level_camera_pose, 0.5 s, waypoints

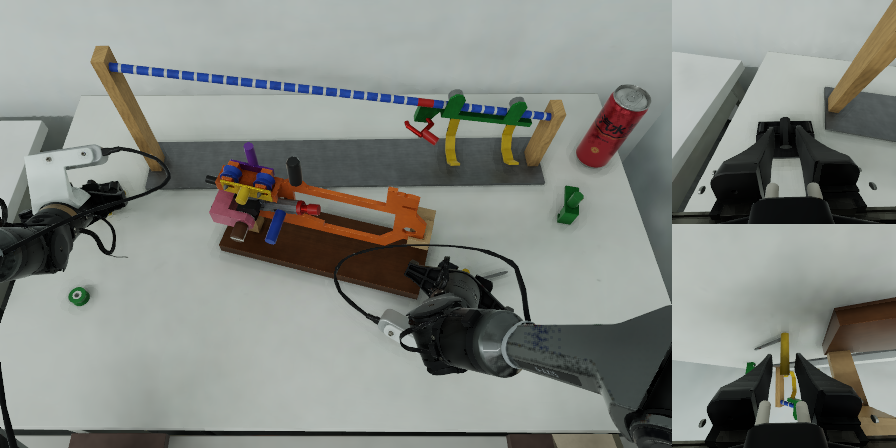R 175 659 291, 32 72 61, -87 -3 49, 26. L -400 651 435, -17 62 77, 98 0 21, 25. Camera 705, -1 87 50, 100 1 0
R544665323532572561413497549026 L400663359483562577598500521025

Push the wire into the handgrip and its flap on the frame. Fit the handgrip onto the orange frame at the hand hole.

R544665323532572562413497549000 L400663359483562577598501521001
